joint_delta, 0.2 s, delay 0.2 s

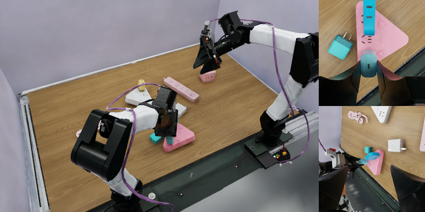R joints 3 80 69 -38 -47 19, 316 -151 230, 37 75 -54, 22 -64 -74, 82. L joints -55 74 40 -18 -1 -17, 174 56 78, 36 -48 -80, -62 -76 18, 27. Camera -342 371 837, 62 -33 -71, -46 -89 1

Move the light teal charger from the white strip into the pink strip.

L500512500498502499487
